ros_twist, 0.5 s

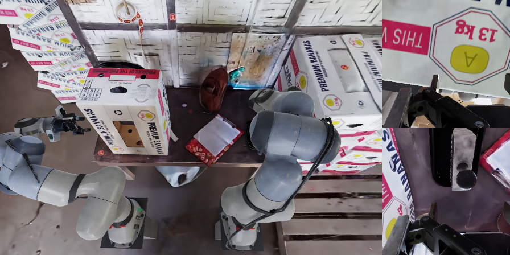R 508 -453 252, 26 3 -96, -1 100 3, 88. L 436 535 261, 5 -100 0, 22 1 97, 88. Camera -137 -47 1293, 48 1 -88, 2 -100 0

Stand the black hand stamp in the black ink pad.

right_twist: {linear: {x: 0.001, y: 0.000, z: 0.000}, angular: {x: 0.00, y: 0.00, z: 0.00}}
right_gripper: {position: 0.088}
left_twist: {linear: {x: 0.000, y: 0.000, z: 0.000}, angular: {x: 0.00, y: 0.00, z: 0.00}}
left_gripper: {position: 0.088}
